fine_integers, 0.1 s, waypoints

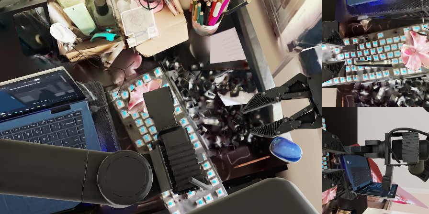R 240 -154 210, 0 98 -18, 100 -1 -1, 33. L 200 0 105, 0 0 -100, -1 -100 0, 30. Camera 160 40 1065, 17 -5 -98, -31 -95 0
23954,-15403,20960,-13492,-13340,-11150,3326,19985,-49,10493,-31391,185,-71,2961

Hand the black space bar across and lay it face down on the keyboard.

23957,-15436,20945,-13364,-13341,-11185,3390,16640,1105,12648,-31416,241,-19,2978
